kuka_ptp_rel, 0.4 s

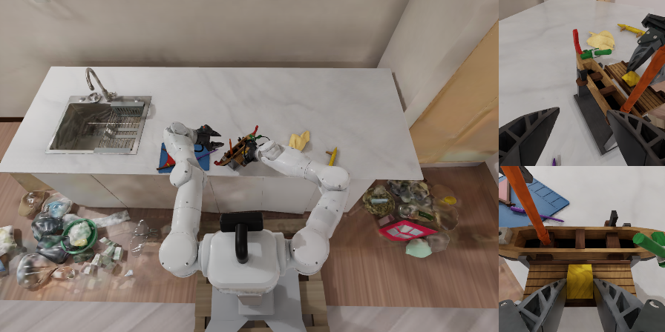R joints -3 -57 -14 -81 90 29 -5, 572 -4 119, 47 47 -75, 71 -70 1, 24. L joints -2 -91 144 -31 162 -19 -81, 630 126 161, 27 -75 -60, -94 -33 0, 49. Camera -182 -29 1351, 48 1 -88, -2 -100 -2

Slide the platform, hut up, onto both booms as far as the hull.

R: PTP_REL {A1 -0.08, A2 -1.84, A3 0.17, A4 2.32, A5 0.11, A6 0.18, A7 0.58}
R: GRIP(0.0)
L: GRIP(50.1)
